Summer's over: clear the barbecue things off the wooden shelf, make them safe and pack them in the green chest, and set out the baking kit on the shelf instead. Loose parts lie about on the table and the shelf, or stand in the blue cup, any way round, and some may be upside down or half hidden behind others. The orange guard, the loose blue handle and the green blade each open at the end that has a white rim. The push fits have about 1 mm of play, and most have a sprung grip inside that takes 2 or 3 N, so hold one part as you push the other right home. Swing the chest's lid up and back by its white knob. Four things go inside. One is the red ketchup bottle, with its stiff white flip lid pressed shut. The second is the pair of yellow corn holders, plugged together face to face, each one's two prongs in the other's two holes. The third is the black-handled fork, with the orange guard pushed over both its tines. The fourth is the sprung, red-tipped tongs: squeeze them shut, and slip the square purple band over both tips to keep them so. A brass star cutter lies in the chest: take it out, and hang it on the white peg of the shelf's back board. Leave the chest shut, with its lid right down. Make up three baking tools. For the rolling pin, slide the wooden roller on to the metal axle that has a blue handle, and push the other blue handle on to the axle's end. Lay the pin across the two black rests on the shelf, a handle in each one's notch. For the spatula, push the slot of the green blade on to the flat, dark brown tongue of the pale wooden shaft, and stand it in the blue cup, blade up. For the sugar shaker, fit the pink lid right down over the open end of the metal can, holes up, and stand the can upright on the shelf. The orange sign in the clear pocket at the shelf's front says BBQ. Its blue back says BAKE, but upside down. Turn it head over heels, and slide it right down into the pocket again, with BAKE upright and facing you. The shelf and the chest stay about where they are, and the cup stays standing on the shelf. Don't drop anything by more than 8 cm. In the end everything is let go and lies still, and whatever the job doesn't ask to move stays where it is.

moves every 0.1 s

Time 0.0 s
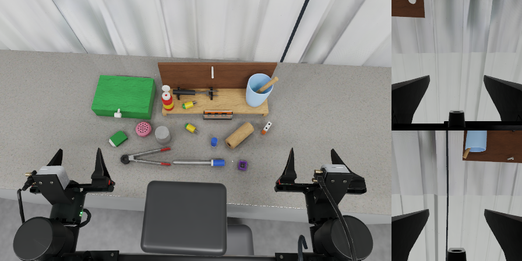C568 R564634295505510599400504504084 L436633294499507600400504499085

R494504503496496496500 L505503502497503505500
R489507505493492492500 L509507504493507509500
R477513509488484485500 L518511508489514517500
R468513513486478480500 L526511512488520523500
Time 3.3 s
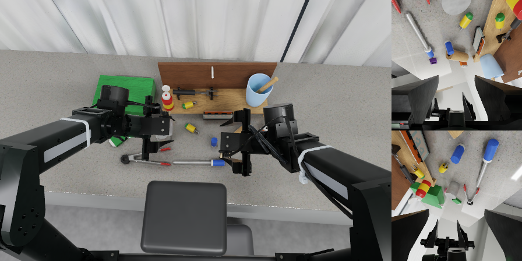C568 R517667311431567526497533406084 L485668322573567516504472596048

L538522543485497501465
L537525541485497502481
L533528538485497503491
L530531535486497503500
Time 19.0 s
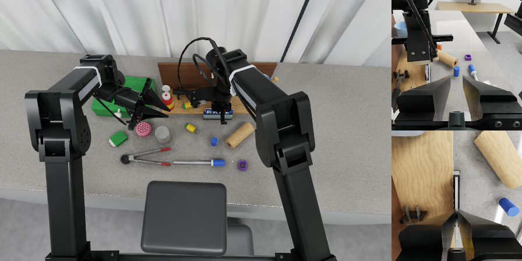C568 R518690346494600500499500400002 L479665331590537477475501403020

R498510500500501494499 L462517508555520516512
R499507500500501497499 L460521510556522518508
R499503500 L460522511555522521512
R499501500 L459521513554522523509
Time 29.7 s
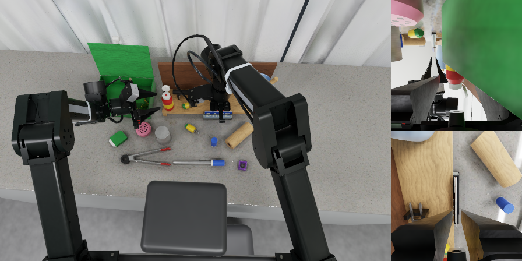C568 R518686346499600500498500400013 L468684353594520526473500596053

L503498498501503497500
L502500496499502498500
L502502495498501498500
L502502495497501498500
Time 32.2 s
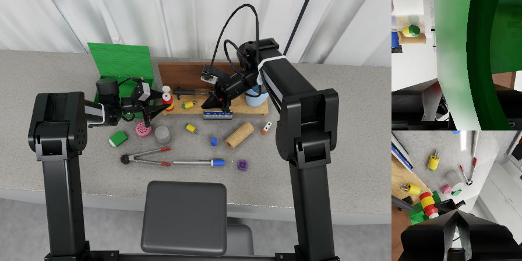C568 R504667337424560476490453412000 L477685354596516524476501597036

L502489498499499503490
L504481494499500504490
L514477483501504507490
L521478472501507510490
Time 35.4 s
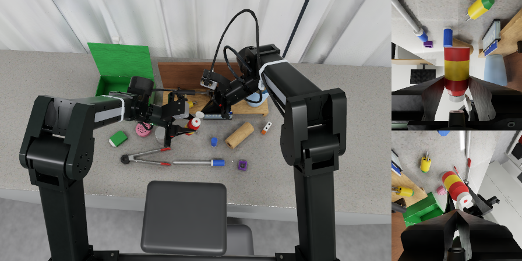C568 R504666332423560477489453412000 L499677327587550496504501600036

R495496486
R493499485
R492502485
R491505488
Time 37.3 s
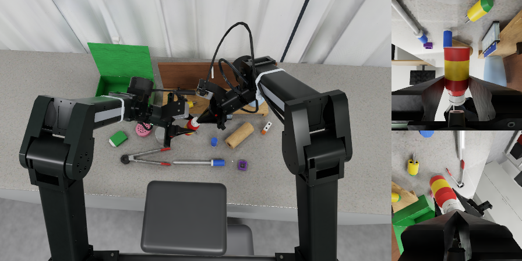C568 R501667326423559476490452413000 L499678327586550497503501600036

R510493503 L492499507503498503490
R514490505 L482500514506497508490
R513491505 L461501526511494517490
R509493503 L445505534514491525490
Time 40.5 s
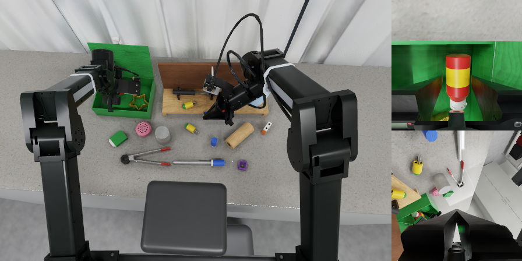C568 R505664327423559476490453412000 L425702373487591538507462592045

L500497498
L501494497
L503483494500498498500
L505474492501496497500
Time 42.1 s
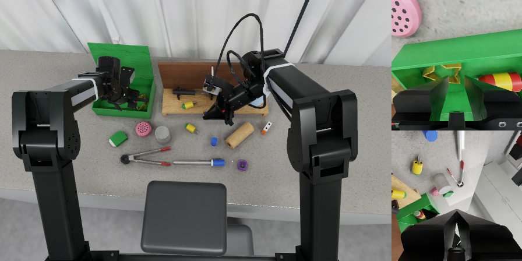C568 R505664327423559476490453412000 L441698360507594532402500522024

L502498503
L501498502
L501499502
L502499502
L501498502
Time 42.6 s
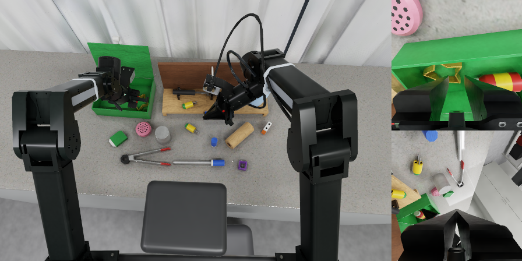C568 R505664327423559476490453412000 L441698360507594532402500521024

L501499502
hold
hold
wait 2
R510497499 L501503501500501500500
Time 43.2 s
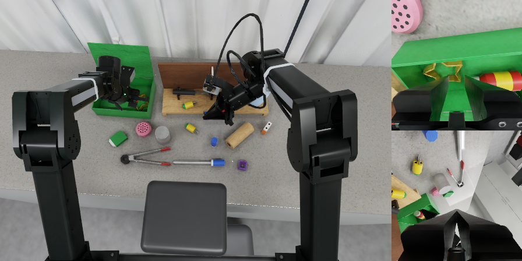C568 R506664327423559476490453413000 L441698361508594533402500521024

R520494499 L501506503500502500500
R539489498 L501512504500503500500
R553484497501500499500 L501515505500503500500
R551485494 L501513504
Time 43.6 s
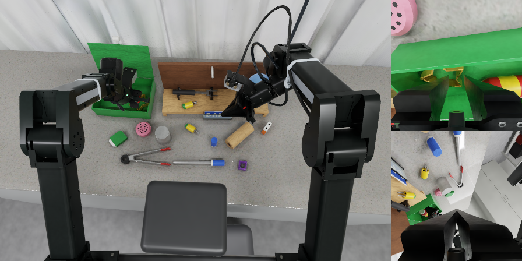C568 R521660328422558478489452413000 L442703362509594532403501523024

R542487493 L500508503
R522492494 L500503503
R508496495
R502500496 L500500500500501500477
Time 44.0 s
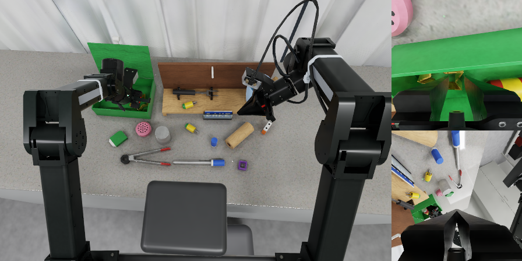C568 R529657327422559478490453412000 L442704363509594533403501524017

R501501497 L500500499500501500477
R501501497 L499501499500501501490
R501501497 L499500500500500501495
R501501497 L499500500500500501495
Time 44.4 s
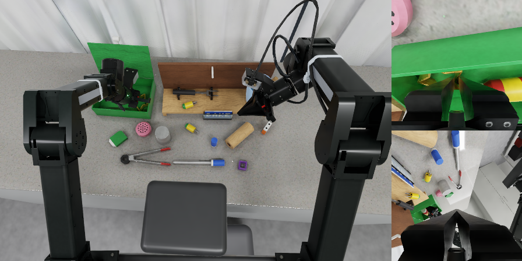C568 R529657327423559477490453412000 L442704363509594533403501524006

R501500498 L499501499500500500495
L499500499
hold
L499493500
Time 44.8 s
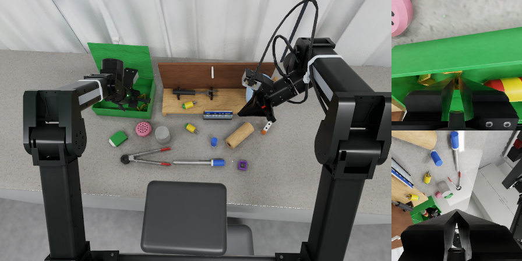C568 R529657326423559477490453412000 L442704363509594533403501524006

L498487500
L491474499
L485462501
L495454498502501500495
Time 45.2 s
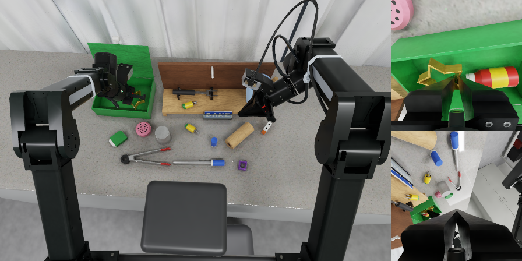C568 R529657326423559477490453412000 L439695362508594533403500524006

L509451494503502500495
L536456491509509502495
L553463491515514504495
L561470494522519506495
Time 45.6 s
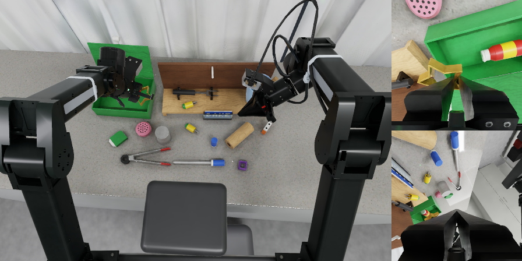C568 R529657326423560477490453412000 L453681358510590542407493537006

L560471498527521506495
L555473501530521506495
L553473503531520506495
L551474503532519505495
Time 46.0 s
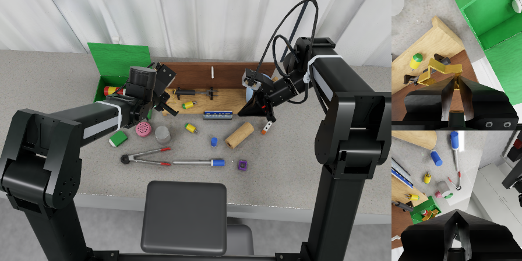C568 R529657326423560477490453412000 L474675355518573565422470555006

L550474502532518505495
L549474502532516504495
L548474502532515503495
L546476500531514502495
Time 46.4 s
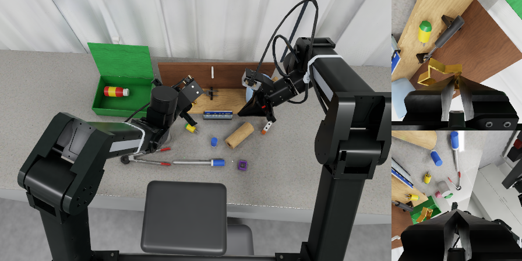C568 R529657326423560477490453412000 L493669354531548582439444555006

L545476499531513501495
L541475498529511499495
L536476497527510499495
L522480499519506499495
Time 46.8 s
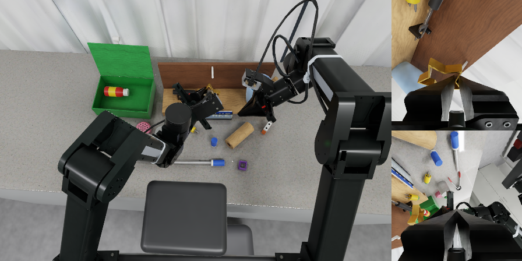C568 R529657326423560477490453412000 L508665353543522588448426543006

L512484500512503498495
L505488502506501498495
L503492501503500498495
L502494501
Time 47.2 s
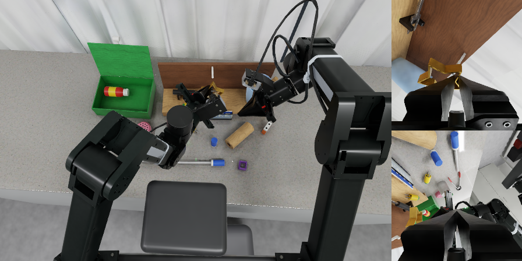C568 R529657326423560477490453412000 L509663353544516588449424539006

L501494501
L501494501
L501494501
L500495501
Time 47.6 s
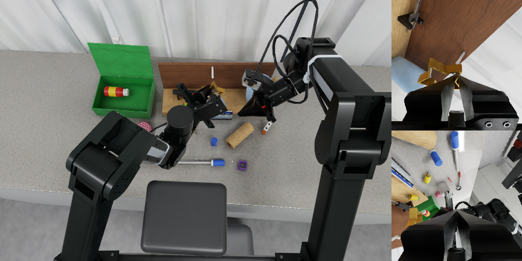C568 R529657326423560477490453412000 L510662353544515588448424539006

L500497501
L500498500
hold
hold
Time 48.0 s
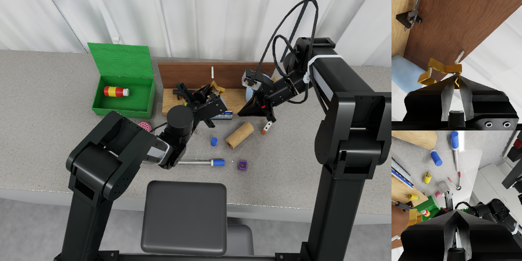C568 R529657326423560477490453412000 L510662353544514588448424538006

hold
L500499502
L500499503
L500499509
L499501513
L499504516
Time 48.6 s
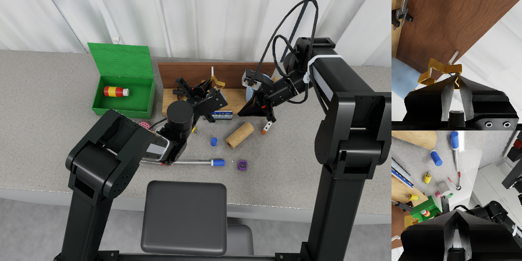C568 R529657326423560477490453412000 L510660357544512589446424537006

L501507516
L501506517
L501506517
L501507517
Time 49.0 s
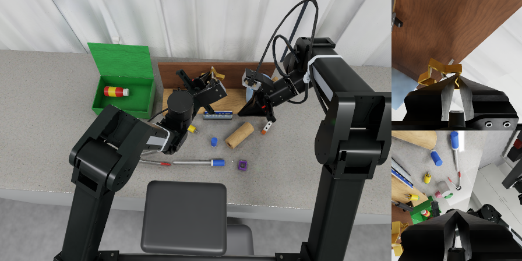C568 R529657326423560477490453412000 L510660364543512589446424537006

L501508516
L501512511
L500515506
L501516502
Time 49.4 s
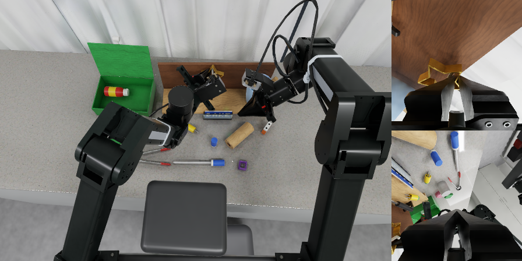C568 R529657326423560477490453412000 L510664368543514589446425538006

L501513500
L501507500
L501504500
L501502500501501500514
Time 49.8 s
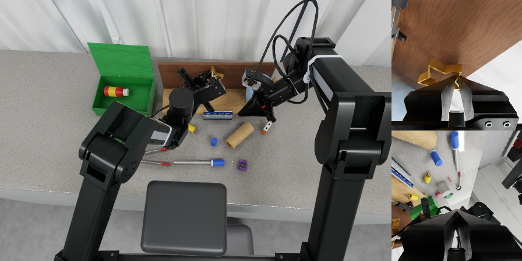C568 R529657326423560477490453412000 L510665368544514589446425538007

L501502500501501500509
L500503500500501501505
L500504500
L500504500
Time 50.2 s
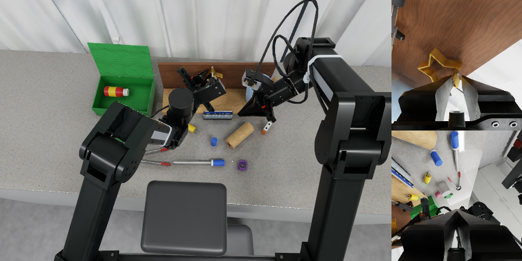C568 R529657326423560477490453412000 L510665368544513589447424537015

L500504500
L499503500
L499503500
L499502498
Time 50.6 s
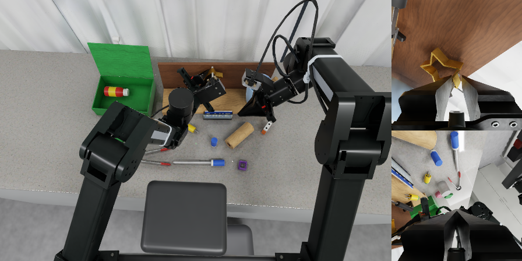C568 R529657326423560477490453412000 L510666368544513589447424538015

L498501497
L492499489
L487495483
R496505501498499497514 L473487478
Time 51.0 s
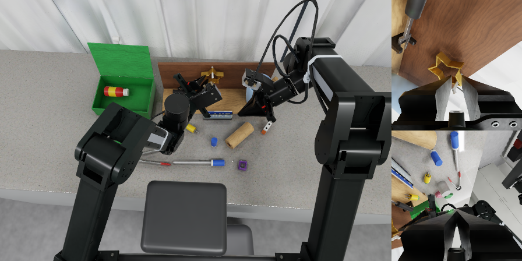C568 R529657326423560477490453412001 L506667363544516588448424540015

R491510502496498493508 L461481474
R478527505493498481520 L449478472
R468541508491498471515 L445476471
R461550512494501465524 L444477470
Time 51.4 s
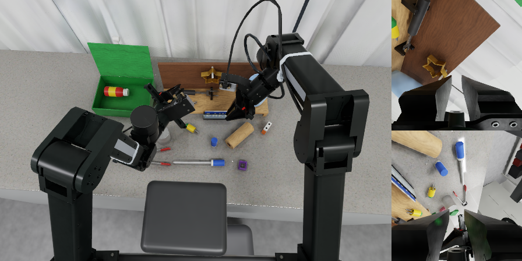C568 R519667328443576469482452414026 L485661351543515589447425539015

R461554513497505462516 L444477470
R461554516504510463508 L450479471
R462554517510514465500 L457481474
R463550519516517470500 L475487483
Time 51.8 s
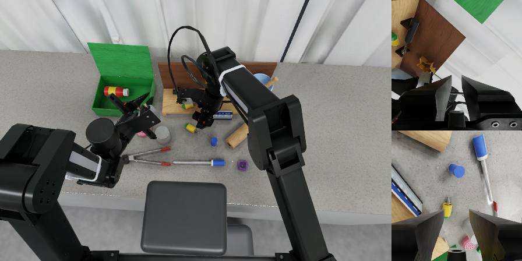C568 R503686331482596478458472414037 L466654341543514589446425538015

R464547520520518475500 L489493490
R476533517517515484500 L499497495
R486521513512511491500 L500497498
R497510511507507496500 L500496499
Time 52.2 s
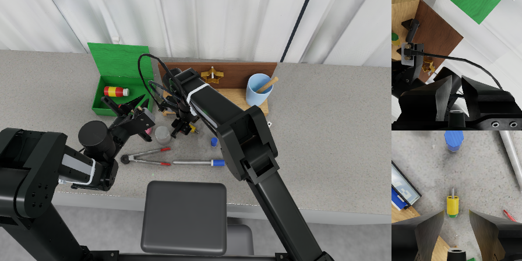C568 R494697334499600497443497418037 L465654339544514589447425538015

R501506507504504498500 L500497499
R500504504 L500497499
R500504503 L500498499
R500504502
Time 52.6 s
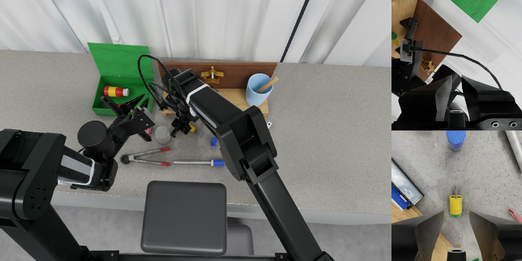C568 R494697336500600499442500419037 L465653339544513589447424538015

R500504502
R500503501
R500503500
R501503500
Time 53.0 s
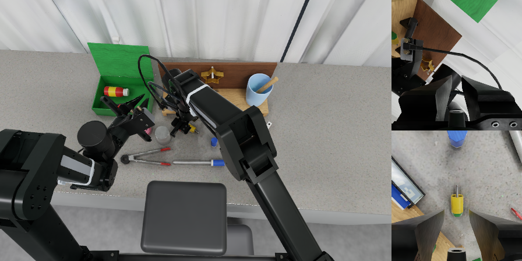C568 R494698336500600500441500419037 L465653339544513589447424538015

R501502500
hold
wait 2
R500504500
R500509500500499500500
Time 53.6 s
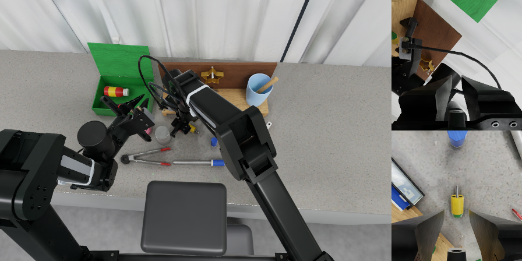C568 R494699336500600500441501419037 L465653339544513589447424538015

R500514500
R500517499499498500500
R500512500
R499507500
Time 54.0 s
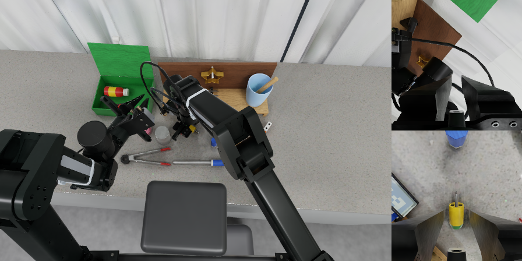C568 R495705335501600499442500419037 L465653339544513589447424538015

R498501502501499501471
R498499502501499501471
R499499502501499501483
R500499500500499500490
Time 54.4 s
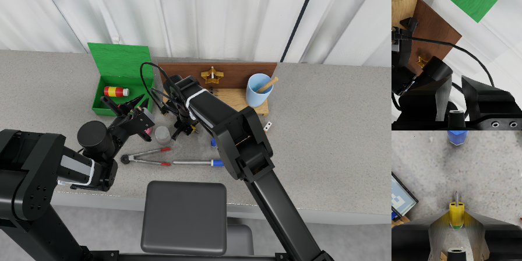C568 R494705336501600500442500418020 L465653339544513589447424538015

R500499500500499500490
R500499500500500500490
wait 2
R500497500
R500496500
R501488501501501501490 L503504502496501501500
R502480502501503501490 L506509504493502501500
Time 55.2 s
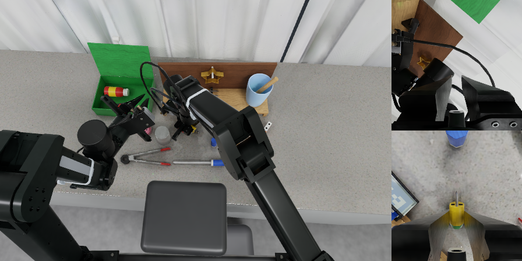C568 R494703336500600500442500418020 L465653339545516588447425540015

R507468507506515504490 L512518507486504501509
R514461509509526506490 L516525508481506502509
R521452516515539511490 L519529508477506502513
R525447521518548514490 L520532507475506502508
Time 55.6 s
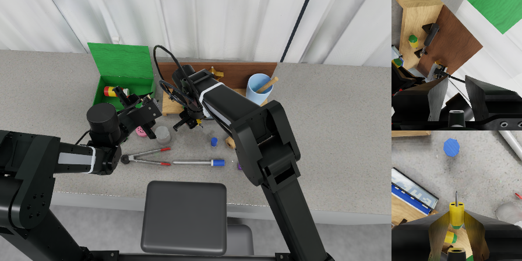C568 R501688338494599513418502443019 L471661344550535579452435559028

R528443523519553518490 L521534507473506502511
R528441524519554521490 L520536507472506502508
R525447521517549522490 L520537506472506502505
R523452519516544522490 L521536505472506502500
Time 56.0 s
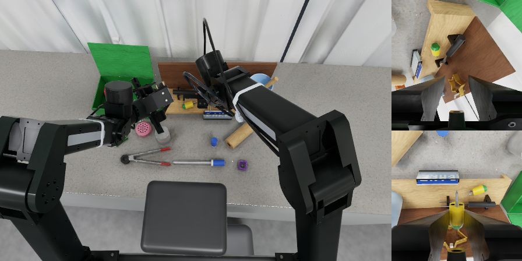C568 R511668345488591540401486502019 L478673349553560560458457580037

R515469513510529515490 L521535504472506501500
R508482509506516509490 L521534503472506501500
R503493504503507504490 L519533502473505502500
R501496503502503502490 L519531500474505502500
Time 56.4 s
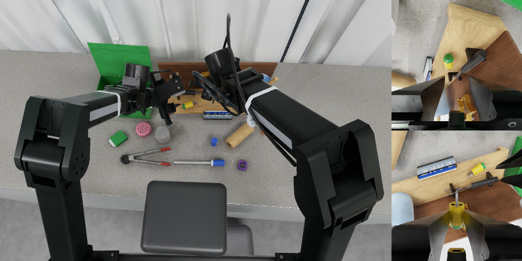C568 R514662347487587547405475520019 L485684353555576534464484592037

R501495504502502501490 L514523498479504501500
R501495504 L510517495484503501500
R501496503 L506509495492501500500
R501496503 L504505496496501499500
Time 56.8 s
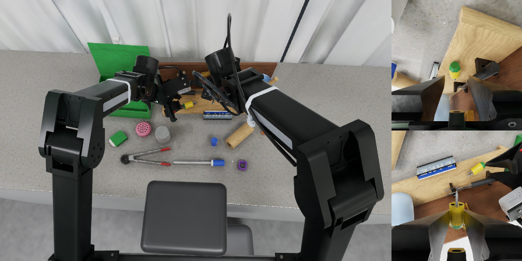C568 R514662347487587548405475520019 L488689353555581520466499594037

R500496503 L503503498
R501498502 L503502498
L502502498
L502502499
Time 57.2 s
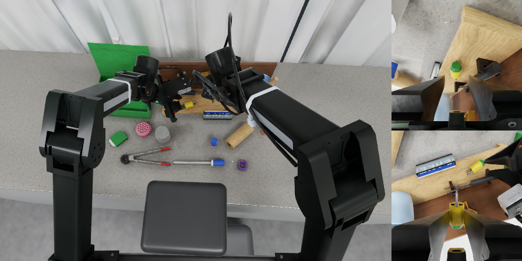C568 R514661347487587548406474521020 L488689352555581520467500594037

L502502499
hold
hold
hold
L503503501
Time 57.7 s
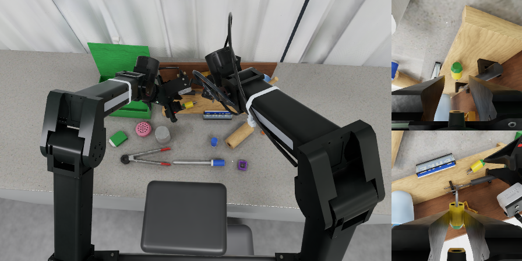C568 R514661347487586549406474521020 L488690352556581519467501594037

L505507502
L508512502
L510514504
L509512504
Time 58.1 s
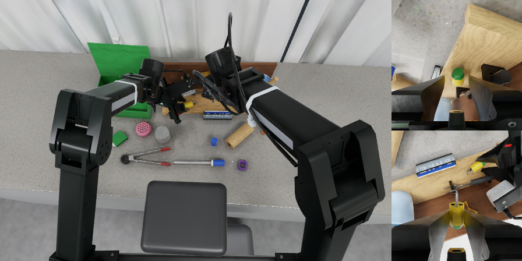C568 R514661347487586549406474521020 L491694353556581518468502595037

L506508504
L502503504
L500501503
L499501502501500501471
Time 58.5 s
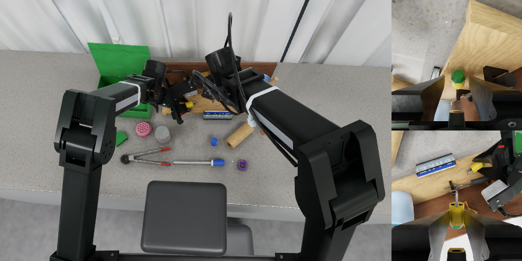C568 R514661347487586549406474521020 L493695353557580518468502595031

L499501502501500501471
L499501502501500501483
L499501501501500501490
L499501501501500501490
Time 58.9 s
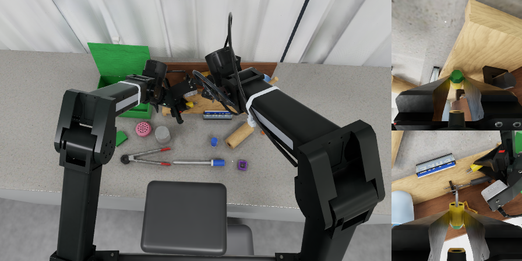C568 R514661347487586549406474521020 L493695353557580518468501595020

L499501501501500501490
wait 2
L499496500
L499491500
L500481495496497498490
